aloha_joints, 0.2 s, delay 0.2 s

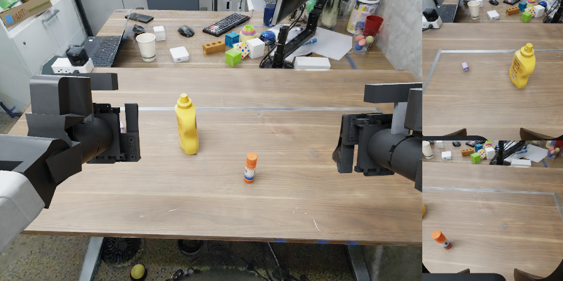R joints 2 69 64 -28 -1 -1, 356 -231 229, 83 6 -55, 7 -100 0, 60. L joints -6 73 68 -29 -5 -4, 369 224 234, 83 0 -56, 1 -100 1, 74. Camera 12 26 638, 68 3 -73, 2 -100 -1
[-0.103, 1.277, 1.187, -0.511, -0.083, -0.066, 1.00, 0.040, 1.209, 1.112, -0.483, -0.025, -0.018, 0.81]

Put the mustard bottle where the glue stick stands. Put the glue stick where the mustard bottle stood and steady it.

[-0.278, 1.425, 1.042, -0.218, -0.333, -0.229, 1.00, 0.094, 1.201, 0.826, -0.139, -0.121, -0.065, 0.80]
